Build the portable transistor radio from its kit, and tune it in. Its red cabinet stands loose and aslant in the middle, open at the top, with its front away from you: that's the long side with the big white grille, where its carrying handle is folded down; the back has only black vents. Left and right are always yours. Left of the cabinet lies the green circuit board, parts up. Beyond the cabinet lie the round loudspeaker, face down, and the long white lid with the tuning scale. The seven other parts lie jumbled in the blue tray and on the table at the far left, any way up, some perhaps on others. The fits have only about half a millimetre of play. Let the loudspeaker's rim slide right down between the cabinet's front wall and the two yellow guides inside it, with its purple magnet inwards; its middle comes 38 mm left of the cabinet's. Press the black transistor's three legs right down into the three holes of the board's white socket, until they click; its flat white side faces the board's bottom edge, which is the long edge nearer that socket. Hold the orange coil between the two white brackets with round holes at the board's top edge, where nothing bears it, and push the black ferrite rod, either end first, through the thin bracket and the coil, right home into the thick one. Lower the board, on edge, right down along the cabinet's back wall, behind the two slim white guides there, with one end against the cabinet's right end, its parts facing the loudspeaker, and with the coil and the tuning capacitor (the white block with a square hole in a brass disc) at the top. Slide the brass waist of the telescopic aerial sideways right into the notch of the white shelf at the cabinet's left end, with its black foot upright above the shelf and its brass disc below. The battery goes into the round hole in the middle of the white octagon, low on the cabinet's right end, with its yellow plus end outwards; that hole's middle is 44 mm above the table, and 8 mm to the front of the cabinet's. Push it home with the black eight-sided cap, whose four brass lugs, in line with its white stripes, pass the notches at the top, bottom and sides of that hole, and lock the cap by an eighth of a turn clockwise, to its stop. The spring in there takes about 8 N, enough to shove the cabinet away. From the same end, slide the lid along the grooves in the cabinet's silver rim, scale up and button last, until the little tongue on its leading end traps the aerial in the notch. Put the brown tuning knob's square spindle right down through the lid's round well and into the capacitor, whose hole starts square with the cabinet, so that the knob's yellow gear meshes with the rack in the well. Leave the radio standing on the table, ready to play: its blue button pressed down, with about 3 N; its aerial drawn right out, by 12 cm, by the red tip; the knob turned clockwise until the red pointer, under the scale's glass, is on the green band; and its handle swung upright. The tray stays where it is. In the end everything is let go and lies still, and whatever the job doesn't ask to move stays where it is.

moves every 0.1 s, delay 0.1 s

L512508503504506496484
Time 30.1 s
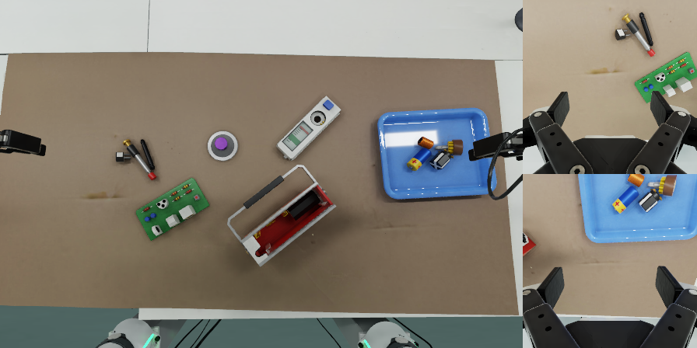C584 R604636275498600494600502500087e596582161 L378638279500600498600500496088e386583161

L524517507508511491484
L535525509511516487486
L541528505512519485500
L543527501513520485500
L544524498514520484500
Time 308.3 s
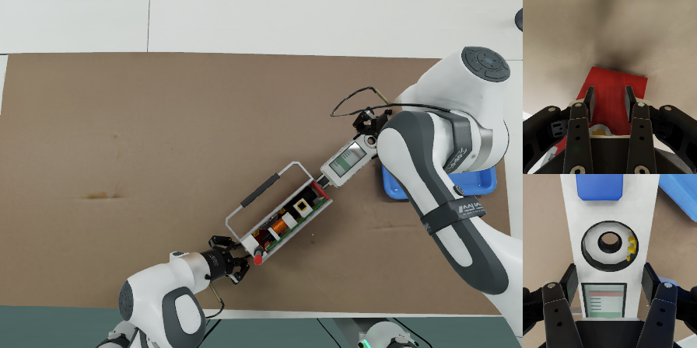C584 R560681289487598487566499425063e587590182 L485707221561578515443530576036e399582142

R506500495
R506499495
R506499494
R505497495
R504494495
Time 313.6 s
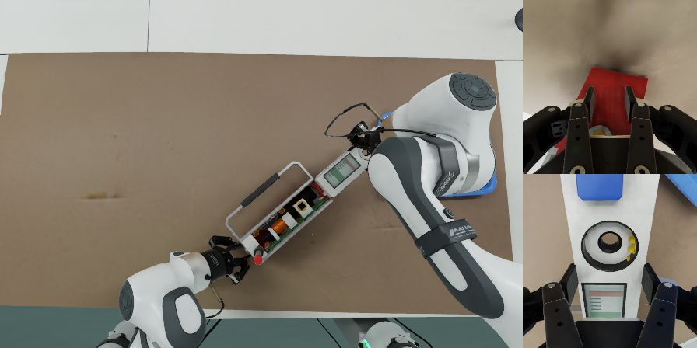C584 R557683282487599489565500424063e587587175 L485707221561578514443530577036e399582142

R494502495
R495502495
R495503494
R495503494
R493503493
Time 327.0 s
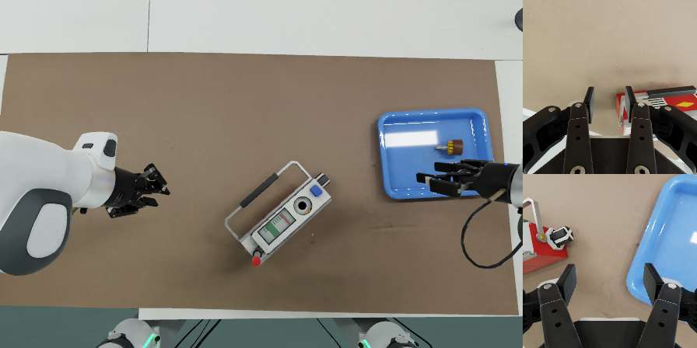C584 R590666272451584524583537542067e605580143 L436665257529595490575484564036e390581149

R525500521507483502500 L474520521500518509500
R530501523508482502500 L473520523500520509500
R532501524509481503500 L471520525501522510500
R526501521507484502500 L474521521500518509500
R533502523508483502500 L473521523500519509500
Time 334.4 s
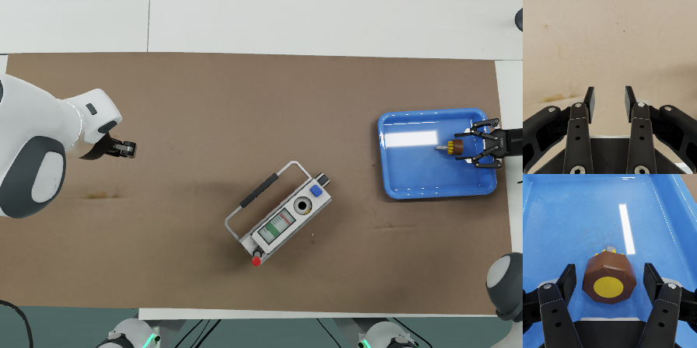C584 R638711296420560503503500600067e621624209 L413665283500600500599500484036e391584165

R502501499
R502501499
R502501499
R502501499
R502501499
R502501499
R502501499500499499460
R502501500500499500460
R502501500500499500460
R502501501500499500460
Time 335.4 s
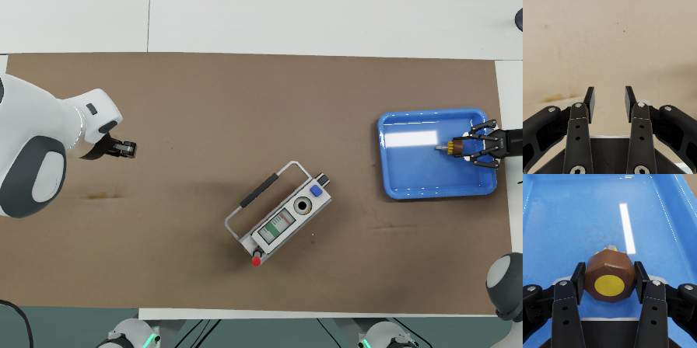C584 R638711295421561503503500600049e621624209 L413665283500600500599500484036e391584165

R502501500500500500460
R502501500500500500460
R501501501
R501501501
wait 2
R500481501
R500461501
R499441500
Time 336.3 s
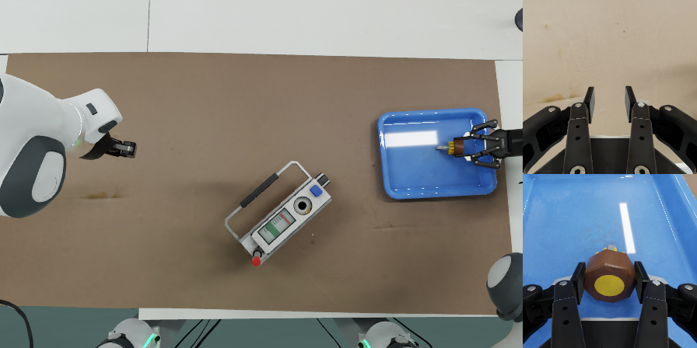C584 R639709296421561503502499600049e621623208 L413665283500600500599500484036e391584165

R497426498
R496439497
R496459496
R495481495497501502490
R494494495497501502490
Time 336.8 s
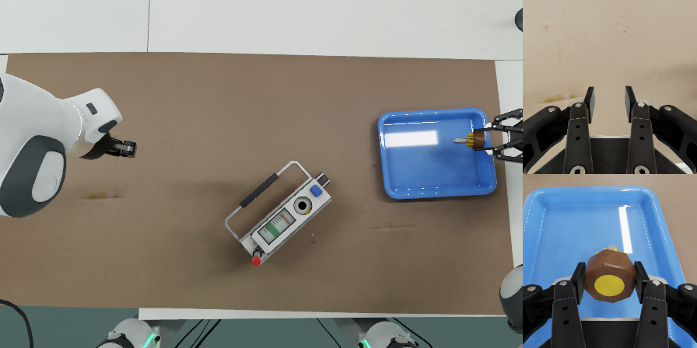C584 R640692297422562503501497600049e621618205 L413665283500600500599500484036e391584165

R494498495497501502490
R494497496497501502490
R494498496497501502490
R496498497
R497498499
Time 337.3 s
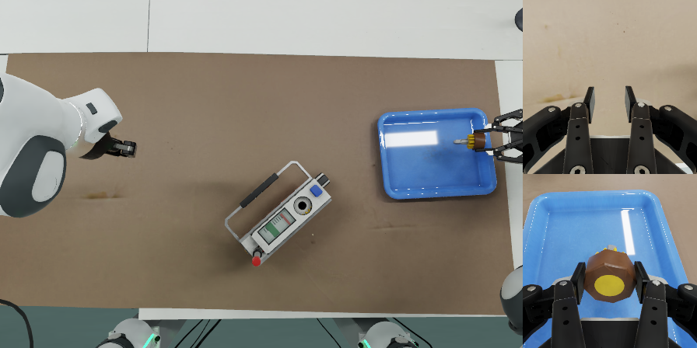C584 R639691296421561502502499600049e621618205 L413665283500600500599500484036e391584165

R498498500
R499498500
R499498500
R499498500
hold
hold
R499498500
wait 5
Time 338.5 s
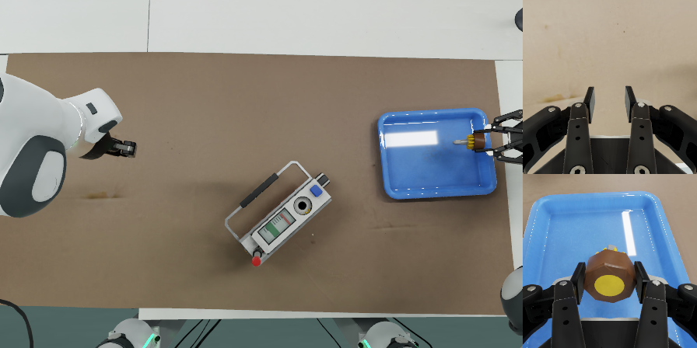C584 R639691295421561502502500600049e621617205 L413665283500600500599500484036e391584165

hold
hold
hold
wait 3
R491482497501499498490
R482463494502497496490
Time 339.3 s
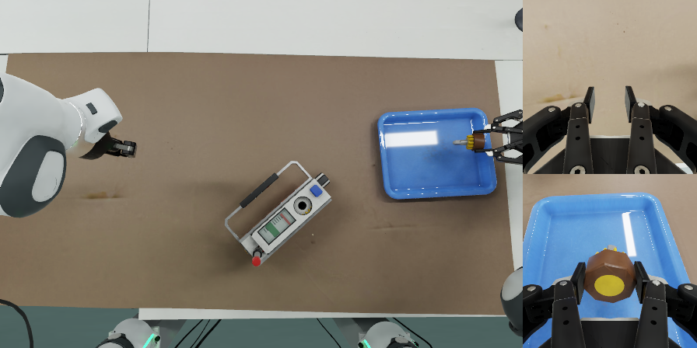C584 R638691295420561502502500600049e620616204 L413665283500600500599500484036e391584165

R473445490503496494490
R469435485503495492490
R467434482503495491490
R468437480503495491490
R464448479504494489490
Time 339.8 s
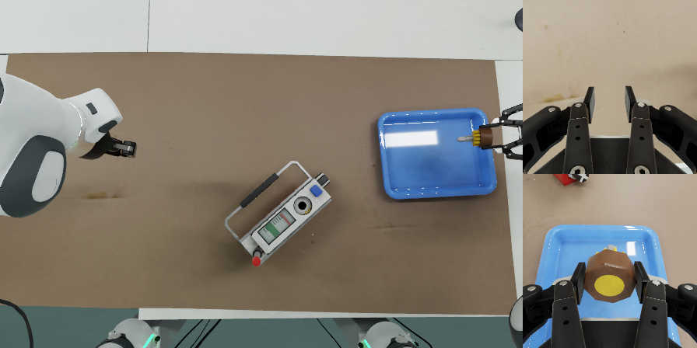C584 R627670293424565499495496600049e613605197 L413665283500600500599500484036e391584165

R460457478505493487490
R457473479505492486490
R455484479506492486490
R459492480506492487490
R460498480506492487490
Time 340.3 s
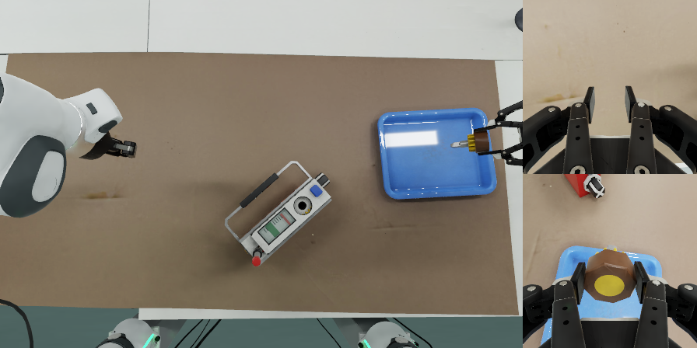C584 R611655286434575496484491598049e604591183 L413665283500600500599500484036e391584165

R461501481506492487490
R462501482506492486490
R461501482507491486490
R461500482507491486490
R462499483508492486490
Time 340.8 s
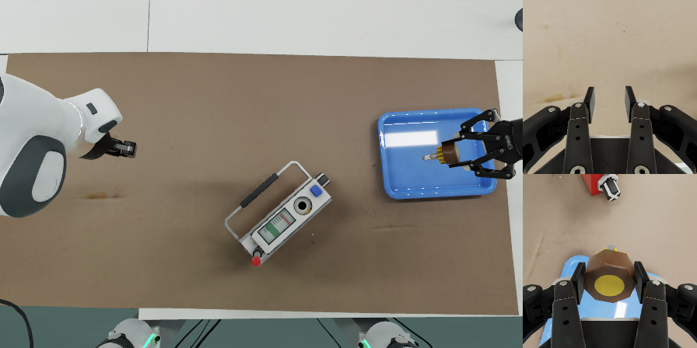C584 R594655279447584493470489595049e599584169 L413665283500600500599500484036e391584165

R463498483508492486490
R463497483508492486490
R464497484508492486490
R464497485508492486490
R464497486509491486490
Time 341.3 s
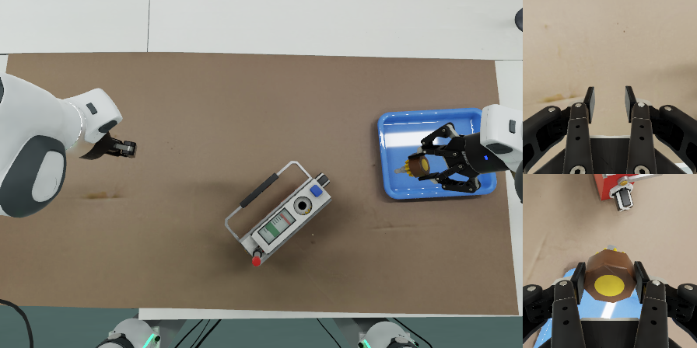C584 R577656272461592493456488589049e597581157 L413665283500600500599500484036e391584165

R465497488509491487490
R464496488509491487490
R464496489509492487490
R465495490509492486490
R464495490509492486490
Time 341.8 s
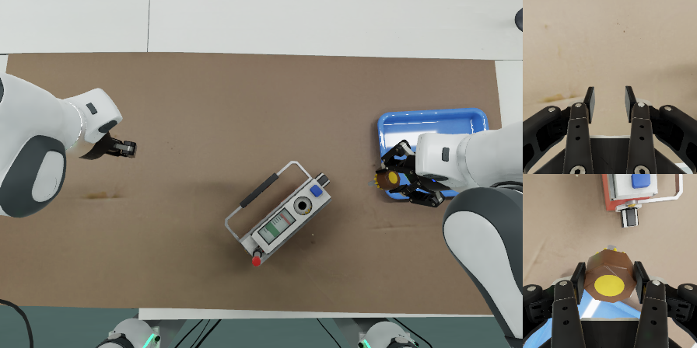C584 R560656265476597496443489581049e596580150 L413665283500600500599500484036e391584165

R464495491509492487490
R464495492509492487490
R464496493509491487490
R463498493509491487490
R463498494509491488490
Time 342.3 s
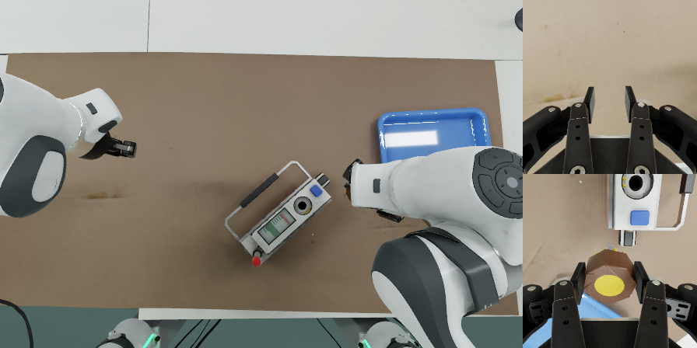C584 R544657259492600501432494573049e594580146 L413665283500600500599500484036e391584165

R463503494509492488490
R464506496509492488490
R466509498508492489490
R475507504507495492490
R478509508506496494490
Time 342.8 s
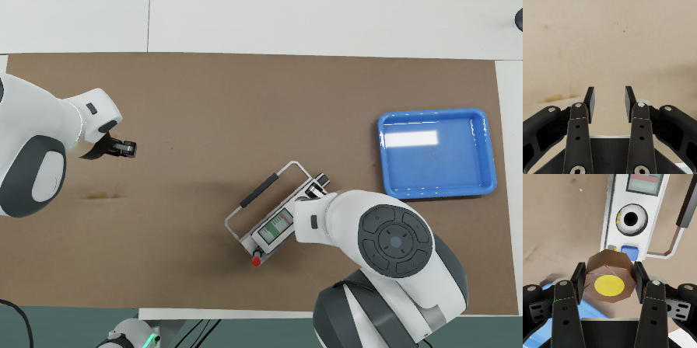C584 R530659251506599509423499564049e592579145 L413665283500600500599500484036e391584165

R482510512505497494490
R483511512505497495490
R483511512504497495490
R484509512504498496490
R486507513504498497490
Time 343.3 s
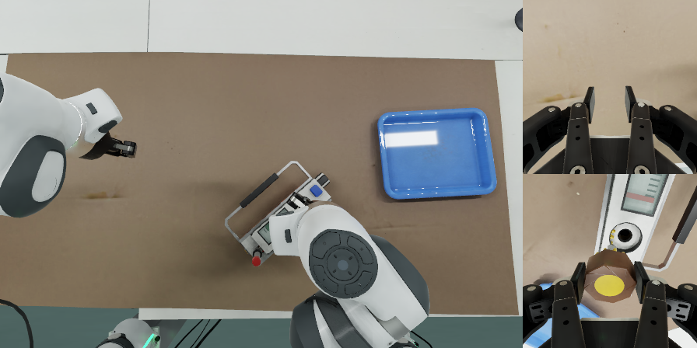C584 R524663249511599512420502560049e590580146 L413665283500600500599500484036e391584165

R487505514504499497490
R488504514504499497490
R488504513504499497490
R488504513503499498490
R490503514503499498490
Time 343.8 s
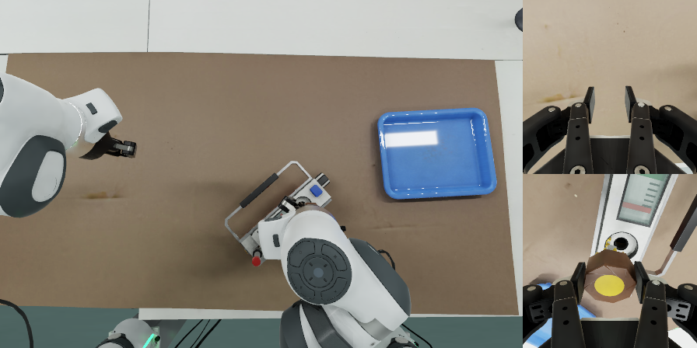C584 R521666248514598514419503558049e588580147 L413665283500600500599500484036e391584165

R493501515503500499490
R494500516503500499490
R494499516503500499490
R495499516503500499490
R494499516503500499490
R494499514
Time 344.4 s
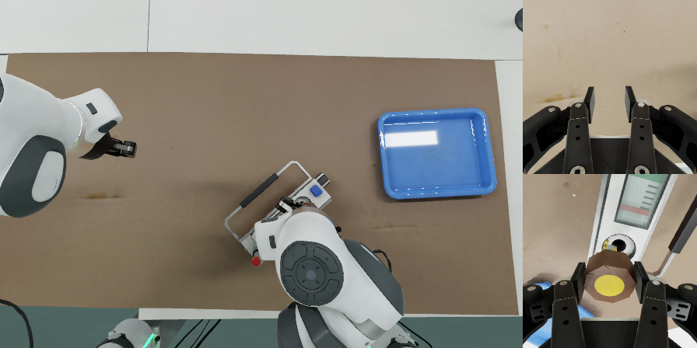C584 R520667249515598516418503558049e588580148 L413665283500600500599500484036e391584165

R495499511
R496498508
R498498504
R500498501
R502498499
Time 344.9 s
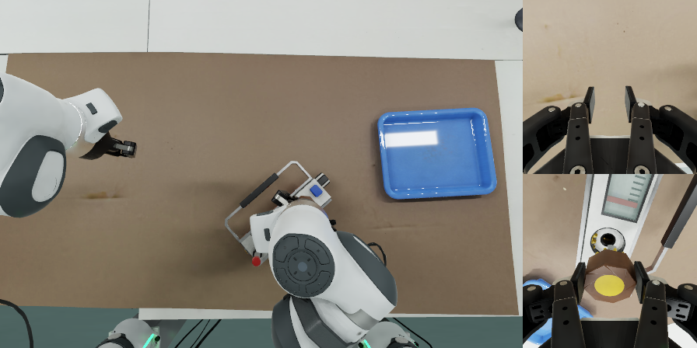C584 R518667252515597517418503558049e586580151 L413665283500600500599500484036e391584165

R503499498
R503499497
R503499497
R503499497
R503499497
R503499498
R502499498
R502499498
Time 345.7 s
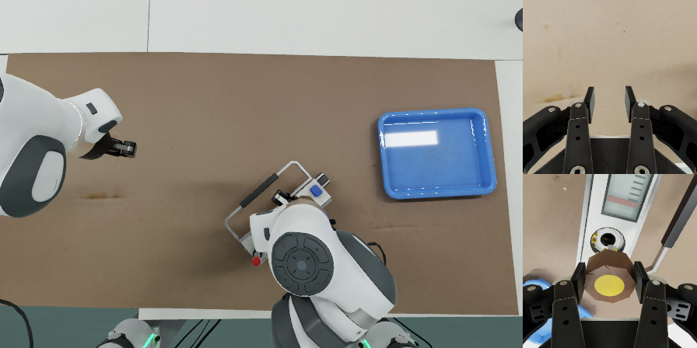C584 R519667252516597517419503558049e586580151 L413665283500600500599500484036e391584165

R501499499
R502502499
R502505500
R503508500
R503511500
R503512501
R502513502
R502513503
R501513504
R500511505
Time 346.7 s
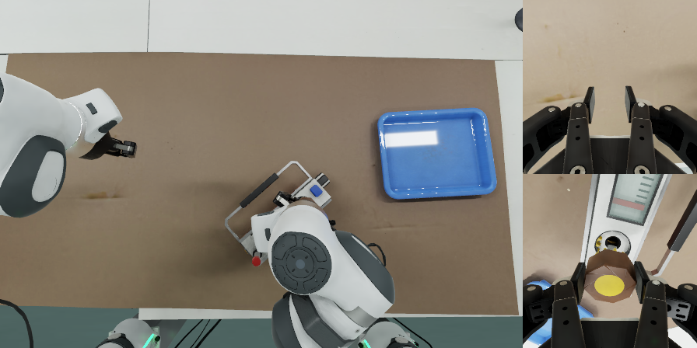C584 R520669251517597516419505558049e586580151 L413665283500600500599500484036e391584165

R500509505
R499507505
R499506505
R499506505
R499506505
R500506504
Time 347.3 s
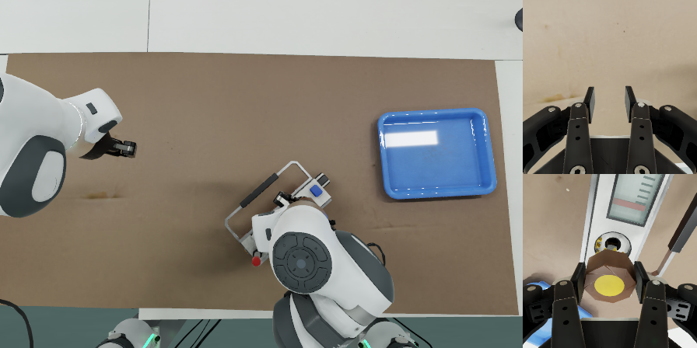C584 R520670251516597516419504558049e586580151 L413665283500600500599500484036e391584165

R500504503
R500502502
hold
hold
hold
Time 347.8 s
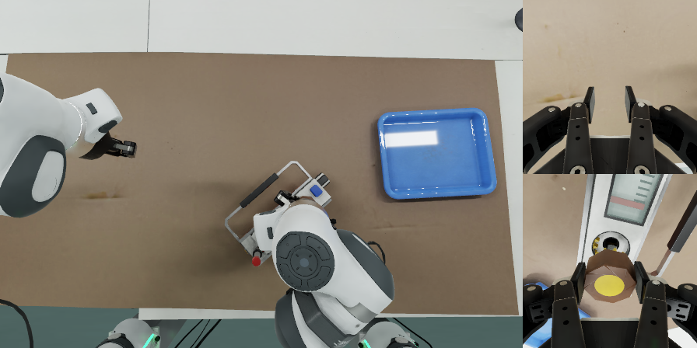C584 R520672252515597517419503558049e586580151 L413665283500600500599500484036e391584165

R499503501
R499505501
R499508501
R499510501
R499510501
R500510500
R500510500
R500510500
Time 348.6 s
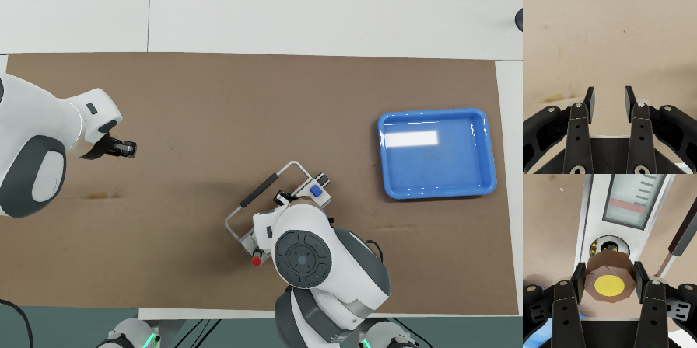C584 R520674252515597517418503558049e585581152 L413665283500600500599500484036e391584165

R500510500
R499511500
R499511501
R499511501
R499511501
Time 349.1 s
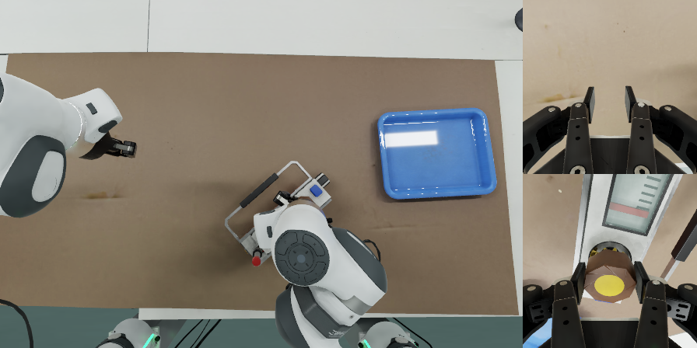C584 R520678252515597517418503558049e585581153 L413665283500600500599500484036e391584165

R499511501
R499511500
R499512499
R500512499499501500490
R500513498
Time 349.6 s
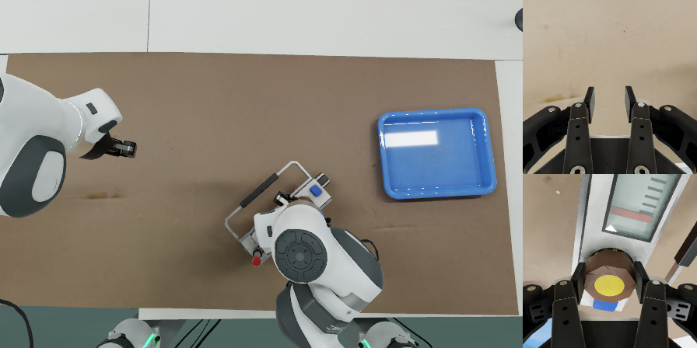C584 R520681252516597517418503558049e585581153 L413665283500600500599500484036e391584165

R500511498
R500512497
R500513497
R500511498
R499508498
R499505499
R499502500
R499502500
R499502500
R499502500
R499502500
R499502500
R499502500
R499502500
R499502500
R499502500
R499502500
R499502500
R499502499
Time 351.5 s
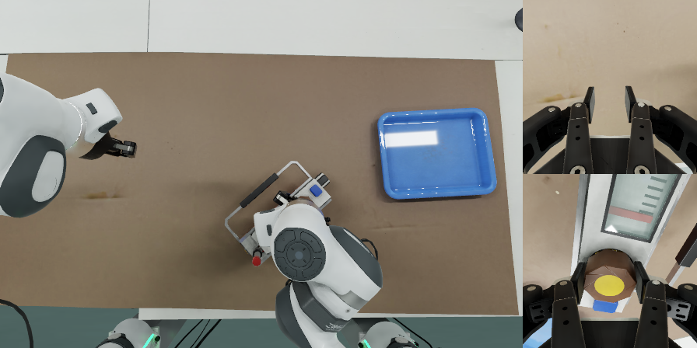C584 R520681252516597517419503558049e584581154 L413665283500600500599500484036e391584165

R499502499
R499502499
R499502499
R499502499500508501490
R499501499500516501490
R499501499500522501490
R499501499499525500490
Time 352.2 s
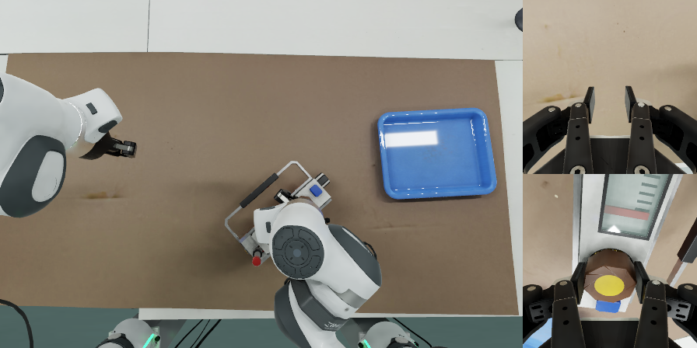C584 R520681252517597515424503565049e584581155 L413665283500600500599500484036e391584165

R499501499499526500490
R499501499499526500490
R499501498499526500490
R499501498499527501490
R499501498499527501490
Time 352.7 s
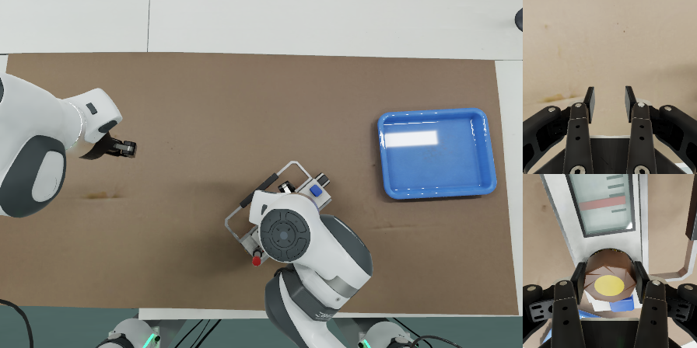C584 R520681252521597509450503586049e581582158 L413665283500600500599500484036e391584165

R499501498499527501490
R499501498499527501490
R499501498499527501490
R499501498499527501490
R499501498499527501490
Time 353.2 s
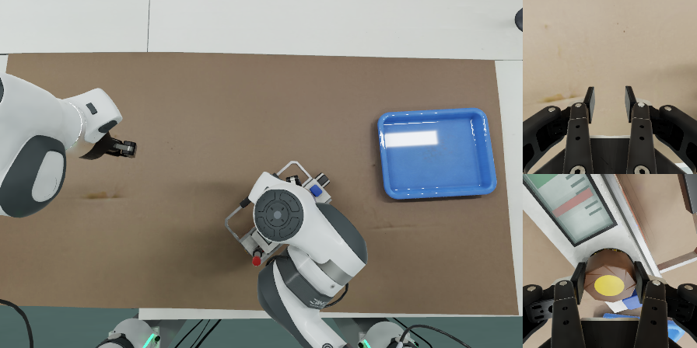C584 R520681252523597501482503598049e579584162 L413665283500600500599500484036e391584165

R499501497499527501490
R499501497499527501490
R499501497499528501490
R499501497499528501490
R499502497499528501490
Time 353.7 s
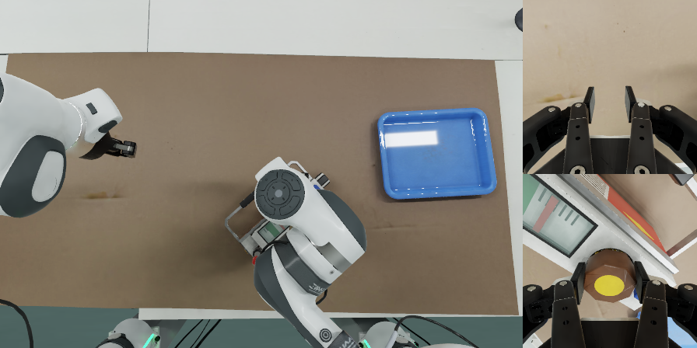C584 R520681252522597494517503599049e578585165 L413665283500600500599500484036e391584165

R499502497499527501490
R499502497499527501490
R499502497499527501490
R499502497499527501490
R499502497499527501490
